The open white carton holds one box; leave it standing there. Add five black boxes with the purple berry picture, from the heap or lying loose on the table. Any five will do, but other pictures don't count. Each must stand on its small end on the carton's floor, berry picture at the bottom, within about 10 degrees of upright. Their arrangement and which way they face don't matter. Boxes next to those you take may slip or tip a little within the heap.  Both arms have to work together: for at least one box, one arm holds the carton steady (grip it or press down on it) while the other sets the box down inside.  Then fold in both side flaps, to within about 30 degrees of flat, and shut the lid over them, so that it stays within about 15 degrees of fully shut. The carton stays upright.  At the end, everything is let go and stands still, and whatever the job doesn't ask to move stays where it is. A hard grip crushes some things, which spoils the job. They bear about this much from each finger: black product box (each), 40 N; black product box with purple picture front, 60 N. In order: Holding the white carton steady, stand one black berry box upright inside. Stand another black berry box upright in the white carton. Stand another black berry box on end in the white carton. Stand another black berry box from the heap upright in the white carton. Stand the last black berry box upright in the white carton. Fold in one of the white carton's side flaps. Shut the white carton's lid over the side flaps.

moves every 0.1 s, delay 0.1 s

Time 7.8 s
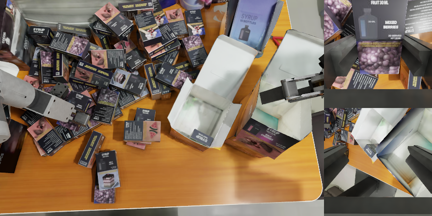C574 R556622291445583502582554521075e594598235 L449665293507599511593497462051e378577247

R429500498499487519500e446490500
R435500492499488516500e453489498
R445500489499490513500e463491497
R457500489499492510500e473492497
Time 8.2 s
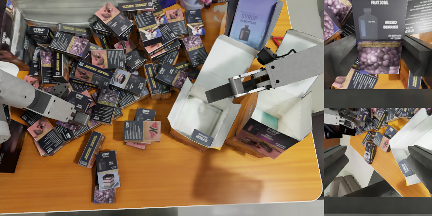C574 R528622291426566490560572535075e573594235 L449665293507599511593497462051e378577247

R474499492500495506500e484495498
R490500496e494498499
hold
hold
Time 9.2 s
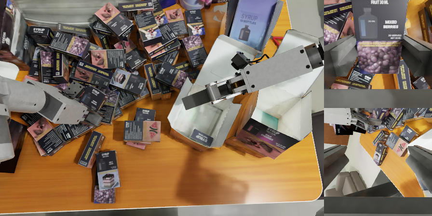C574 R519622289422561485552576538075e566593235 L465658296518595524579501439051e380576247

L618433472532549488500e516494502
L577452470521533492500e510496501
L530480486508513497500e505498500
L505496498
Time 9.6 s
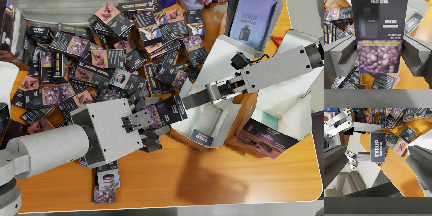C574 R519622289422561485552576538075e566593235 L505636286551578536533521408051e385574247

hold
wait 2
R498502498499500500494
R496505495499500501494
R495506495499501501488
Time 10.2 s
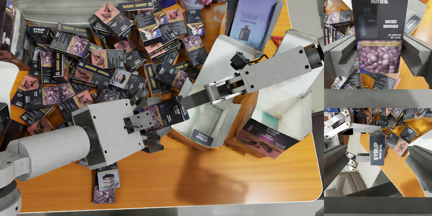C574 R518623288422560485552577538072e566593234 L506635286551578537533522408051e386574247

R495507495499501501489
R494506496500500501488
R493506497500500500490
R493506498500500500493
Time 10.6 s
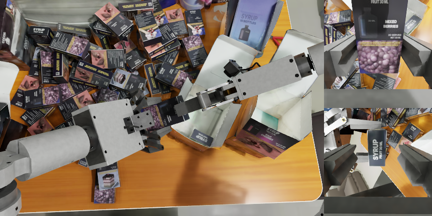C574 R516626286421559484551578537055e564595232 L506635286551578537533522408051e386574247

R492506498
R495503499
R499501500500500500494e505504498
R500500500500500500494e506504499
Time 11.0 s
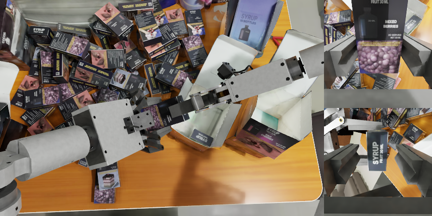C574 R513627286421559485551578537049e563595230 L506635286551578537533522408051e386574247

R501500500500500500488
R500500500500500500488
R500500500500500500488
R500500500500500500488
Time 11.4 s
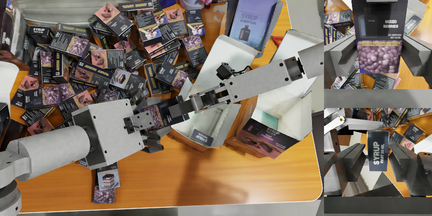C574 R513627286421559485551578537031e564596230 L506635286551578537533522408051e386574247

R500500500500500500488
R500500500500500500488
R500500500500501500488
R500500500500500500494
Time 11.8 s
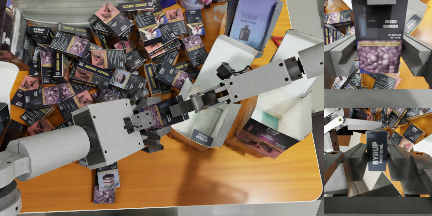C574 R513627286421559485551578537025e564596230 L506635286551578537533522408051e386574247

R500500500500500500494
R500500500500500500494 L500500500500499500517
R500500499500500500504 L500500500500500500517
L500500500500500500514
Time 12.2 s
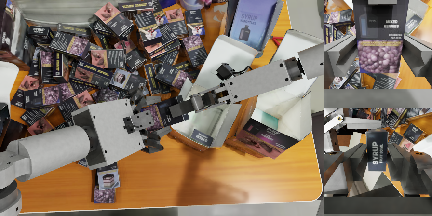C574 R513627286421559485551578537025e564596230 L506635286551578537533522408059e386574247

hold
hold
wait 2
R503497501 L498497498
R507495502 L496494497
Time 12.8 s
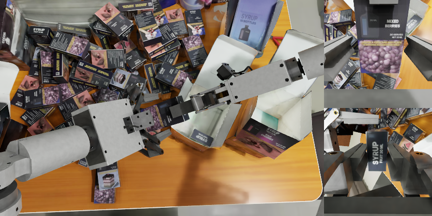C574 R513627286421559485551578537025e564596230 L506635286551578537533522408067e386574247

R508494502 L495493496
R508494502 L494492496
R508494502 L495492497
R509493502 L495492497
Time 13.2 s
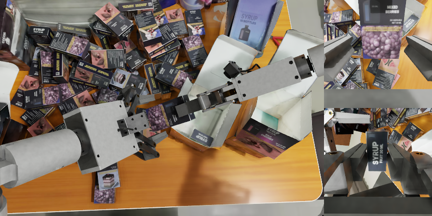C574 R517625286421559485551578537025e566596231 L503632284551578537533522408067e384573248

R509493502 L495493497
R508494503 L495493497
R505496502 L497496498
R502499501
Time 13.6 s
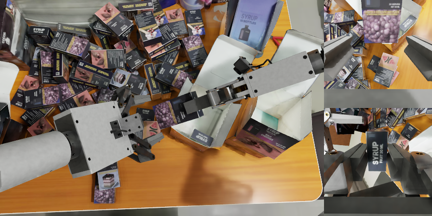C574 R520623287421559485551578537025e568595233 L501629283551578537533522408067e382572249

hold
hold
R499501499501499498500e499499501
R499506497504495493500e497497502
R500511496508490487500e495495504
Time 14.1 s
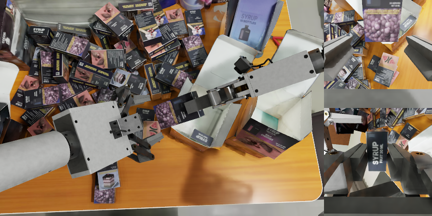C574 R520623286423561484552576539025e567594234 L501629283551577537533522408067e382572249

R503515496511486482500e493492505
R508516499514483478500e492491506
R514514503515481475500e492491506
R520511507516481473500e492490507
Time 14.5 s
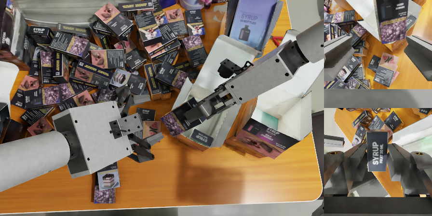C574 R523630285448584482559550563025e565591235 L501629283551578537533522408067e382572249

R524506511516483473500e492492505
R525500514514485475500e493492505
R523495515512487478500e494492505
R518493513509490483500e496494504
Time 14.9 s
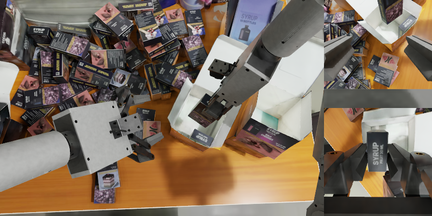C574 R533632290487599493552512584025e562588238 L501629283551578537533522408067e382572249

R511495508505494490500e498496503
R504498504502498497500e500499501
hold
hold
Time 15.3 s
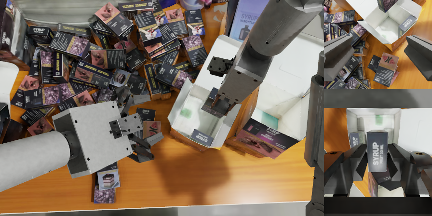C574 R537630293500600499547501588025e561587239 L501629283551578537533522408067e382574248

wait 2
L508501497499502498500e501506497
L528504490498505491500e505524487
L548508483497507484500e510545473
L557511481496507479500e515559458
L553516485497504476500e516565444
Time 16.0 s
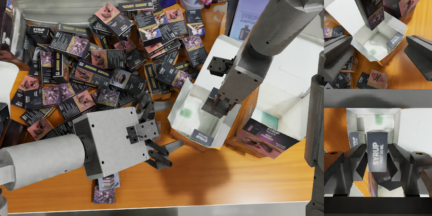C574 R537630293500600499547501588025e561587239 L515630279566569530528515405067e384585240

L538527491497499477500e516565431
L521537494498495481500e516557425
L506541495499493485500e513543430
L496541494499493490500e510530440
